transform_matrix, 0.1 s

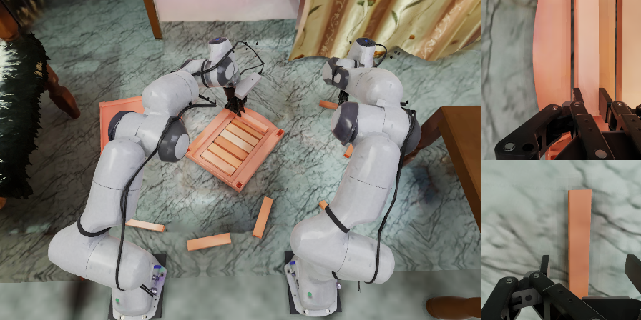R 698 -525 38, -3 -4 -100, -96 29 2, 80. L 646 -71 58, -22 -25 -94, -79 61 2, 22. Camera -129 -30 1114, 46 -3 -89, -3 -100 2
right matrix: -0.293 -0.956 -0.029 0.698 -0.955 0.294 -0.037 -0.525 0.044 0.017 -0.999 0.038; gripper: 0.080
left matrix: -0.566 -0.795 -0.217 0.646 -0.753 0.606 -0.255 -0.071 0.334 0.019 -0.942 0.058; gripper: 0.022

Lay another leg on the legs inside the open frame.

right matrix: -0.276 -0.961 -0.004 0.704 -0.961 0.276 0.007 -0.523 -0.006 0.005 -1.000 0.030
left matrix: -0.568 -0.795 -0.212 0.652 -0.747 0.606 -0.274 -0.082 0.347 0.002 -0.938 0.057; gripper: 0.000
